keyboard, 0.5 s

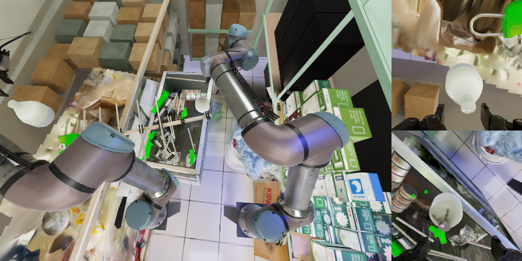R 62 766 569, -31 92 -23, 58 0 -82, 86. L -725 490 386, -34 94 2, 4 3 -100, 52. Camera 1226, -3 92 39, 100 4 0

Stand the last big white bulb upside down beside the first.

R> d114 f19 s41 e10 L> d130 f20 w30 k2 e5 l1
